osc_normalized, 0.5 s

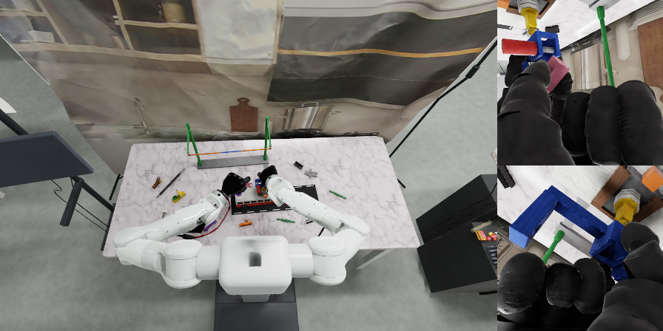R 450 -63 179, -3 21 -98, -100 -5 2, 30, tips 0 -141 199, -8 -167 189, -12 -132 120, 20 -127 119, 24 -145 107. L 412 25 233, 13 -72 -68, 90 -20 38, 12, tips -6 147 204, -2 160 189, -15 134 118, 3 130 110, 11 131 104. Camera -185 2 1382, 52 1 -85, -2 -100 -2

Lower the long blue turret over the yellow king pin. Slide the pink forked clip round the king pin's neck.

[0.002, 0.003, -0.016, 0.000, 0.000, 0.000, 1.00, 0.000, 0.000, 0.000, 0.000, 0.000, 0.000, 0.000, 0.000, 0.000, 0.000, 0.000, 0.000, 0.000, 0.000, 0.000, 0.000, 0.000, 0.000, 0.000, 0.000, 0.000, 1.00, 0.000, 0.000, 0.000, 0.000, 0.000, 0.000, 0.000, 0.000, 0.000, 0.000, 0.000, 0.000, 0.000, 0.000, 0.000]
